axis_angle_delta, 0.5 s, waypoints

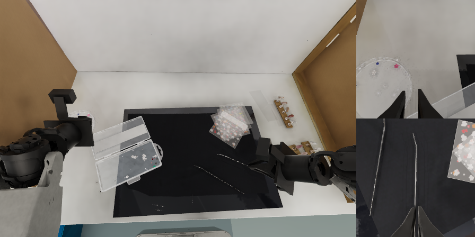R 389 -155 50, 22 45 -86, 91 -42 1, 5. L 518 311 62, 70 -1 -71, 0 -100 1, 14. Camera 297 84 508, 46 -7 -88, -3 -100 6

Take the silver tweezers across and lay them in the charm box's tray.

right position: 0.3 1.1 1.1; rotation: 0.01 0.23 0.97 2.1; gripper: 0.0
left position: -0.7 -1.6 1.3; rotation: 0.78 -0.45 -0.44 8.5; gripper: 1.6
